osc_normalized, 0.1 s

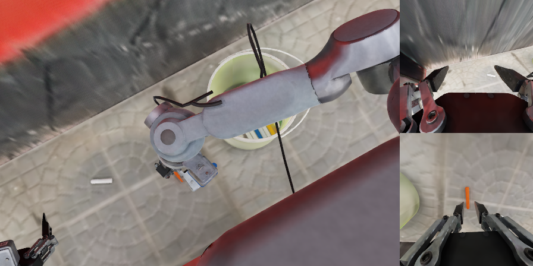R 267 32 56, -3 11 -99, -24 96 11, 26. L 301 345 233, 80 -19 -57, -24 -97 -2, 101. Camera 115 48 1203, 17 -9 -98, -49 -87 0

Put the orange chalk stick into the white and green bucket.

[-0.006, 0.004, -0.049, 0.008, -0.001, -0.002, 0.61, 0.000, 0.000, 0.000, 0.000, 0.000, 0.000, -1.00]
